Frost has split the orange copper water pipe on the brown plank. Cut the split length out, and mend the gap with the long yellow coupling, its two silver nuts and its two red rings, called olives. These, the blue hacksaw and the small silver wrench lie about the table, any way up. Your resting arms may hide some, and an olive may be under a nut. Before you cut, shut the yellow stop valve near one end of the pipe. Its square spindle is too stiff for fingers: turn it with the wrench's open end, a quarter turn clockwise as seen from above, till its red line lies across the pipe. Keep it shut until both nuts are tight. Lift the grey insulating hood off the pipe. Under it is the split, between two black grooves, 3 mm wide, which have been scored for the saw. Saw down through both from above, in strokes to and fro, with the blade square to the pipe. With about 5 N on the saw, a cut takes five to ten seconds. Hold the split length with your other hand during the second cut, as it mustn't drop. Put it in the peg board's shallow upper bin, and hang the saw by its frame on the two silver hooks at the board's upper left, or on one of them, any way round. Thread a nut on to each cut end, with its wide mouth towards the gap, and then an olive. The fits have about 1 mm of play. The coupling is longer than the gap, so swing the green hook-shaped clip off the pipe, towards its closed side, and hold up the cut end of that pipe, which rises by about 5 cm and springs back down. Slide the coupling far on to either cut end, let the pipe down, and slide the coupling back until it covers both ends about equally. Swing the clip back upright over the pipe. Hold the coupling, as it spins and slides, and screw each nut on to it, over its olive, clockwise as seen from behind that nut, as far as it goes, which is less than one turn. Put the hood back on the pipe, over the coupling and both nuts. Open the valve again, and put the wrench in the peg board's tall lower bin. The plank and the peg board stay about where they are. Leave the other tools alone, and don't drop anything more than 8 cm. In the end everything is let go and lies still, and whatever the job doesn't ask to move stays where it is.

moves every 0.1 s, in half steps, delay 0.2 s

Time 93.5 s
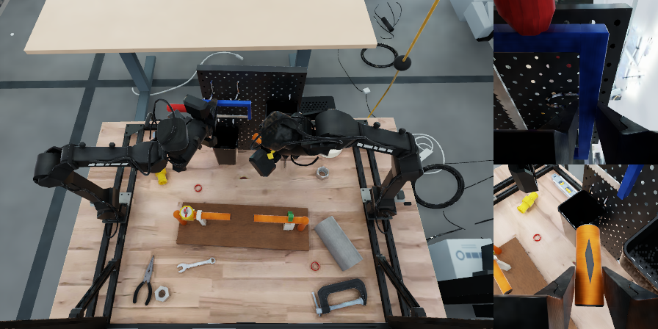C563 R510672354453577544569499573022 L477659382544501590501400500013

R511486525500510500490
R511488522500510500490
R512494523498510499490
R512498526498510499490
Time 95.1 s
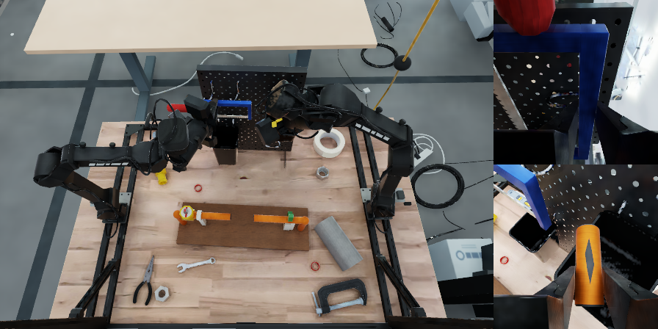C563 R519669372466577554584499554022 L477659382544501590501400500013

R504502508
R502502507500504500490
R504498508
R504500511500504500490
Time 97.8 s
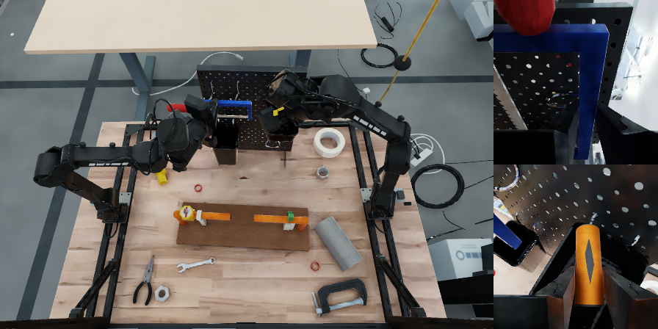C563 R523669380472577557589498546022 L477659382544501590501400500013

R499514502 L507500529
R500514500 L506498528
R500512500 L503498521
R498510499 L506498518
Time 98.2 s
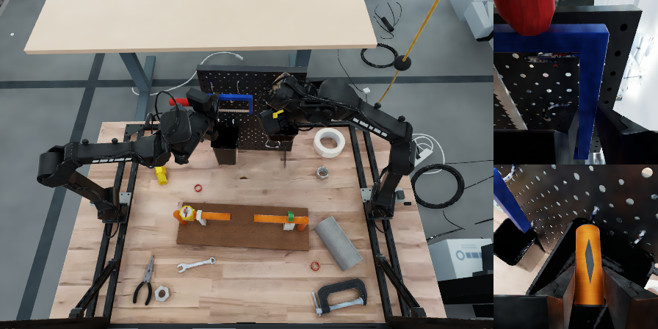C563 R522672380472577557589498546022 L478659388544501590501400501013

R500508500 L509498518
R498508499 L508500519501498498490
R500508500 L509500515
R500510500 L505506507
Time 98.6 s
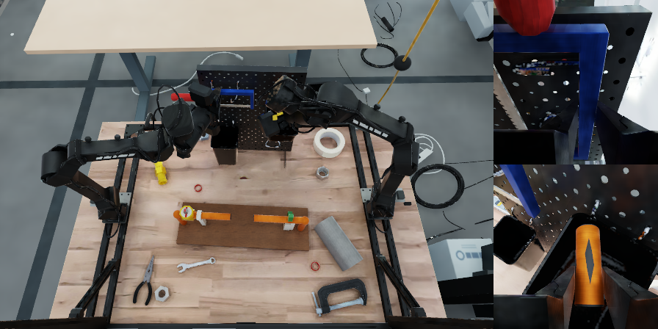C563 R522674380472577557589498546022 L479658392544501590501400501013

R500512500 L500510503
R500512500 L500514500
R500514500 L500514500
R502510501 L499512502
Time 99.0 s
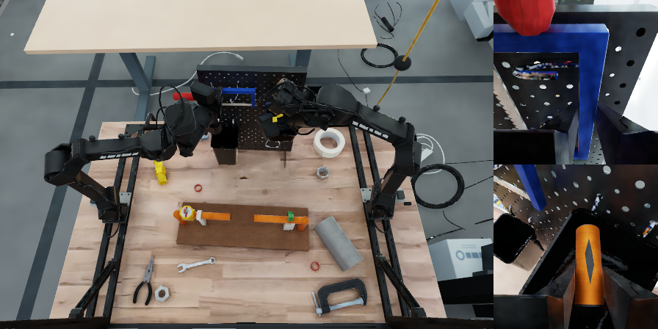C563 R522676380472577557589498546022 L480660394544500590500400500013

R500510500 L497510500
R498506499 L500510500
R498504499 L501508498
L500506500
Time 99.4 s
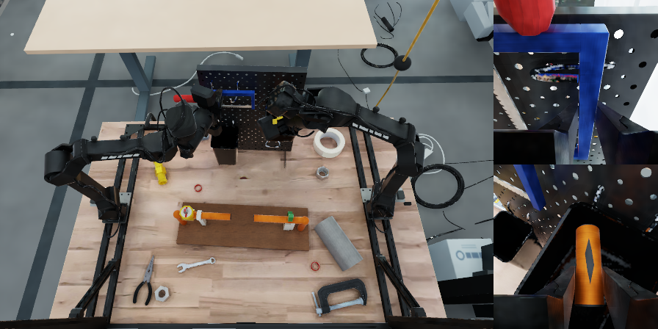C563 R523678380472577557589498546022 L479662394544500590500400500013

L500506500
R500502500500500500514 L500508500
R500498500499500502513 L500508500
R500500500500500500510 L500508500
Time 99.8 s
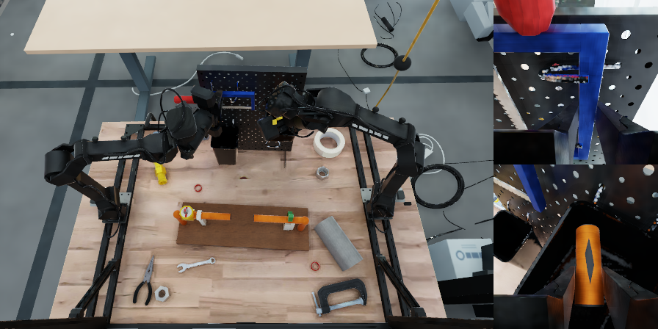C563 R522678380472577557589498546022 L479663394544500590500400500013

L500508500
L500508500
L500510500
L499510502
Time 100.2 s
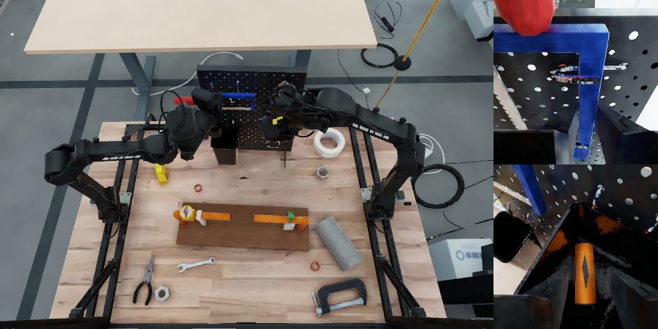C563 R523678380472577557589498546033 L479665394544500590500400500013

L500510500
hold
hold
L500500500500502500524
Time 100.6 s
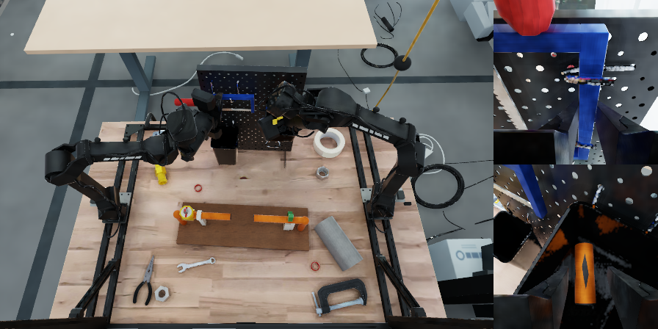C563 R523678380472577557589498546033 L479666394544500590500400500013

L500500500500500500524
L500502500502500501520
hold
hold
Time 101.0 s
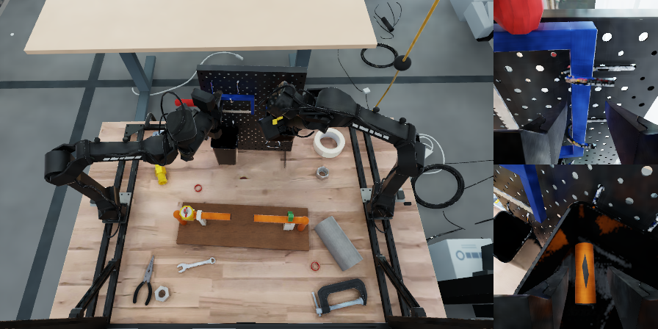C563 R523678380472577557589498546033 L479666394544500590499400500033

hold
hold
hold
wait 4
R502490494 L496498489
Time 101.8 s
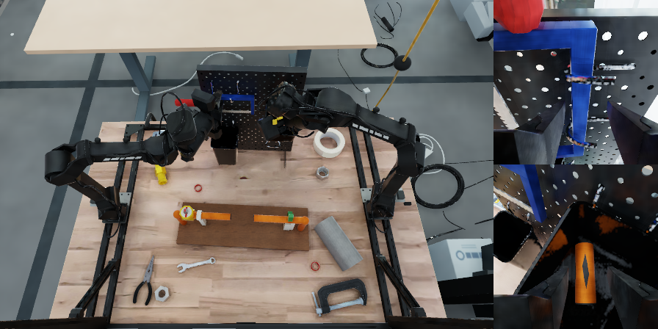C563 R523678380472577557589498546033 L479666394544500590500400500035

R506480489 L488502480
R509474486 L486500473
R509474486 L485502474497500500500
R506474487 L488502474
R509474486 L486502476
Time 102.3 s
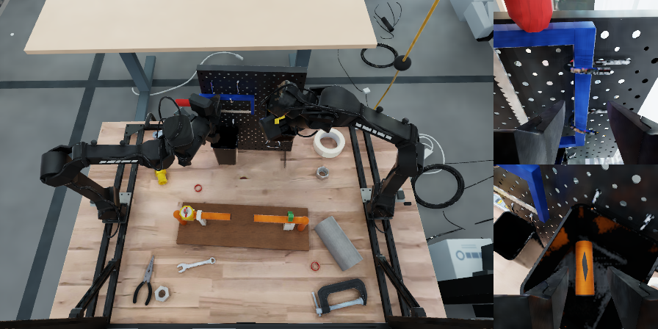C563 R524674378472577557589498546033 L477667389545500590500400500035

R509476486 L488500474
R506482489 L488498480
R512486495500500500529 L488500483
R520488498503498500529 L488500480
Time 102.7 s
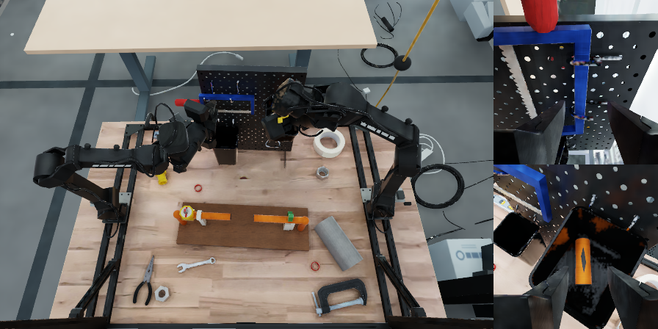C563 R525669375472577557589498546033 L475667384545500589500400501035

R525484498506498499518 L489506475499504507526
R525484498506496499500 L490514474497510516526
R525484498 L491516477496510517516
R525484498504496498500 L492514475496512517500
